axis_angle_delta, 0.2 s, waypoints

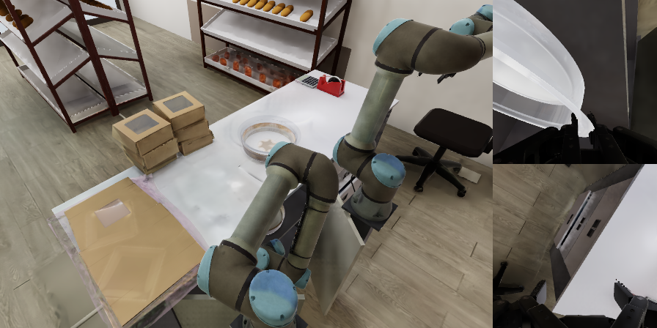R 113 -891 689, 31 -6 -95, 83 50 24, 88. L 339 236 74, 49 69 -54, -87 36 -33, 15. Camera -142 542 1275, 51 -52 -68, -71 -70 0

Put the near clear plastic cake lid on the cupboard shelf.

right gripper: 8.8
left position: 0.0 -0.2 -0.2; rotation: -0.95 -0.30 0.04 0.3; gripper: 0.0
